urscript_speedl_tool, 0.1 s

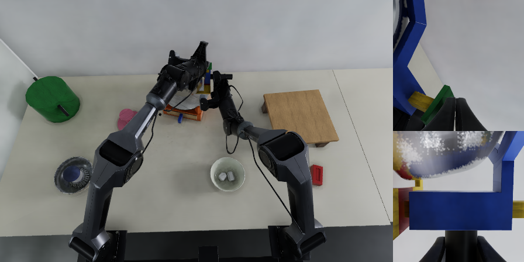R 69 683 570, -24 -1 97, 0 -100 -1, 20. L 27 608 565, 42 54 73, 26 -84 47, 0. Camera 857, -1 90 44, 100 1 0

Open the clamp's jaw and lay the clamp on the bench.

speedl(in_tool([0.004, -0.006, -0.002, 0.00, 0.00, 0.00]), a=5) # right
rq_move(255) # right
speedl(in_tool([0.000, -0.030, 0.017, 0.00, 0.00, 0.00]), a=5) # left
rq_move(255) # left
